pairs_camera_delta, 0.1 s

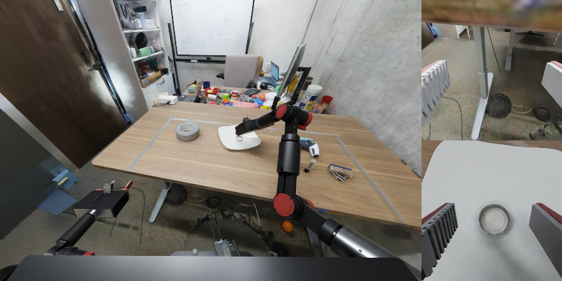R 166 -47 723, -23 16 96, 93 -24 27, 55. L -405 196 621, 0 -35 94, 100 1 0, 70. Base. Camera 514, -1 -75 -66

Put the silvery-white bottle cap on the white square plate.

R: position x=+1 y=-2 z=-2 rotation rx=+0.2 ry=+0.1 rz=+0.1 grip=+1 | L: position x=+0 y=+0 z=+0 | base forward=+0 left=+0 turn_left=+0.0
